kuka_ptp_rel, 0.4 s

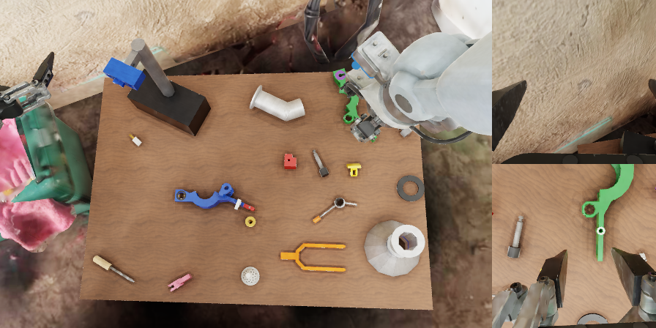R joints 37 43 -125 92 94 -20 -2, 427 -316 174, 15 12 -98, 65 -76 0, 42. L joints 89 -69 -28 -122 -18 18 -4, 481 209 383, 95 -15 -28, -15 -99 -1, 101. Camera 147 -199 967, 26 11 -96, 3 -99 -11

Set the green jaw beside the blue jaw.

R: PTP_REL {A1 -1.35, A2 -0.07, A3 0.33, A4 -1.78, A5 0.69, A6 0.78, A7 -0.15}
R: GRIP(41.7)
